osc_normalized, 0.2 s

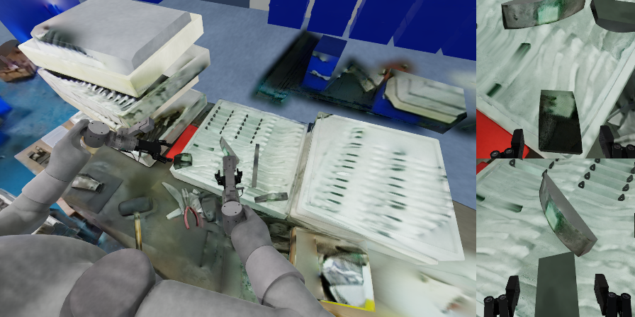R 403 -370 187, 86 10 -50, 12 -99 1, 68. L 493 -114 199, 18 -74 -65, -97 -24 1, 71. Camera 30 -406 888, 53 0 -85, 1 -100 1

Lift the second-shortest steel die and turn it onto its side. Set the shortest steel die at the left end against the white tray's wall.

[-0.010, -0.002, -0.011, -0.004, 0.004, 0.002, -0.96, 0.001, 0.008, -0.002, 0.005, -0.003, 0.000, -1.00]
